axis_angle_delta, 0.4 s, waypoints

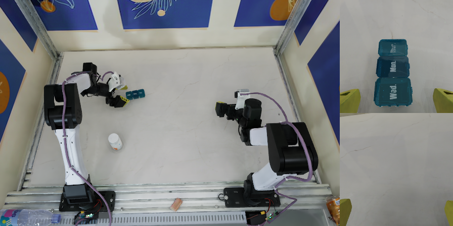R 381 -271 68, 87 20 -46, 13 -98 -17, 93. L 460 188 39, 14 -81 -57, -98 -18 2, 71. Camera -178 -11 956, 50 0 -86, -2 -100 -2

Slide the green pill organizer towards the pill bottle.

right position: 0.0 0.0 0.0
left position: 0.4 -0.9 -1.1; rotation: 0.29 -0.42 0.86 1.3; gripper: 6.5
